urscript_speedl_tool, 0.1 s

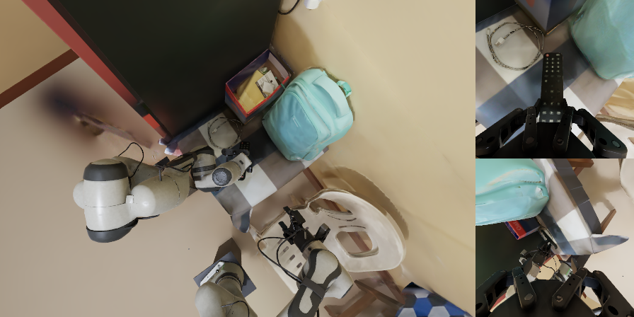R 188 1047 -106, -48 61 64, -13 67 -73, 88. L 17 1205 116, 23 95 21, 97 -22 -10, 52. Camera 1317, 0 99 13, 100 0 0

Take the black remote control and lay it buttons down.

speedl(in_tool([0.033, -0.023, 0.160, 0.57, -0.56, 0.58]), a=5) # right
rq_move(0) # right
speedl(in_tool([-0.003, 0.068, -0.076, -0.29, -0.41, -0.47]), a=5) # left
rq_move(221) # left
